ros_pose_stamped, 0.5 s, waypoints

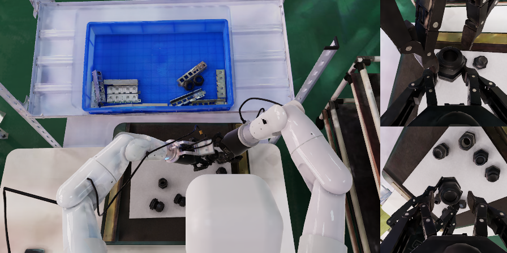R 500 -65 241, 8 37 -93, -64 -69 -33, 54. L 503 -50 208, 22 -60 -77, -98 -16 -15, 41. Camera 69 30 1441, 41 0 -91, 0 -100 0
right_pose: {position: {x: 0.4996, y: -0.0652, z: 0.2412}, orientation: {x: -0.919, y: 0.345, z: 0.027, w: 0.191}}
right_gripper: {position: 0.0545}
left_pose: {position: {x: 0.5029, y: -0.0501, z: 0.2080}, orientation: {x: 0.700, y: -0.627, z: 0.300, w: 0.161}}
left_gripper: {position: 0.0408}

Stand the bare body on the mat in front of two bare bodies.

right_pose: {position: {x: 0.5004, y: -0.0649, z: 0.2400}, orientation: {x: -0.920, y: 0.342, z: 0.028, w: 0.192}}
right_gripper: {position: 0.0000}
left_pose: {position: {x: 0.5031, y: -0.0497, z: 0.2079}, orientation: {x: 0.700, y: -0.628, z: 0.301, w: 0.161}}
left_gripper: {position: 0.0000}
